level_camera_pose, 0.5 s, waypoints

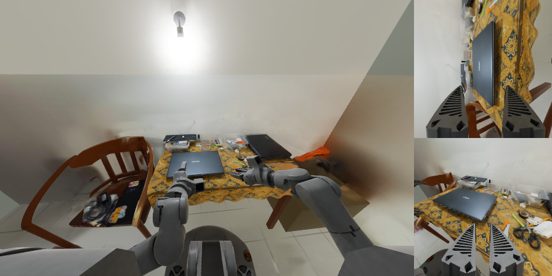R 165 520 498, -45 57 68, 84 0 55, 42. L -120 499 461, -9 51 85, 5 86 -51, 119. Base. Camera 621, 0 50 87, 100 0 0
R541630374455557568584500555042 L470625365491551585505586449119 B500500500

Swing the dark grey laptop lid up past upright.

R541630374455557568584500555041 B525505500
